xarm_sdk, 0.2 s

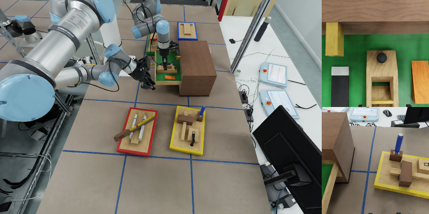R 344 -471 276, 62 4 -79, 7 -100 0, 37. L 409 -183 178, 9 0 -100, 6 -100 1, 64. Camera 415 -1131 1006, -2 57 -82, 100 5 1
right.set_servo_cartesian([344.2, -471.5, 276.2, -180.0, -38.1, 3.8])
right.set_gripper_position(357)
left.set_servo_cartesian([408.6, -183.2, 178.0, 179.7, -5.1, 3.2])
left.set_gripper_position(618)

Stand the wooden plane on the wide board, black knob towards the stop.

right.set_servo_cartesian([344.2, -471.3, 276.2, -180.0, -38.1, 3.9])
right.set_gripper_position(352)
left.set_servo_cartesian([411.7, -181.2, 169.3, 179.8, -5.1, 3.4])
